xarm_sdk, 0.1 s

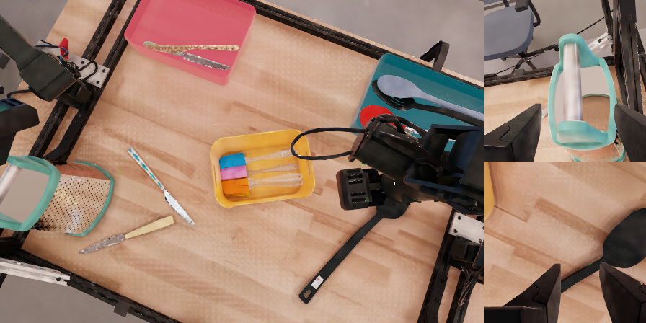R 31 -200 151, 1 -1 -100, 49 -87 1, 24. L -159 362 278, -74 -16 -66, 4 96 -27, 48. Camera -102 6 700, 15 6 -99, 39 -92 0
right.set_servo_cartesian([31.4, -199.6, 151.4, 179.3, -0.1, 29.3])
right.set_gripper_position(252)
left.set_servo_cartesian([-159.0, 362.2, 277.8, -157.5, -44.5, 161.7])
left.set_gripper_position(510)

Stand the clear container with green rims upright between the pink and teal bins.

right.set_servo_cartesian([31.4, -199.4, 151.3, 179.3, -0.1, 29.3])
right.set_gripper_position(258)
left.set_servo_cartesian([-179.1, 357.4, 262.7, -158.9, -44.9, 163.4])
left.set_gripper_position(516)
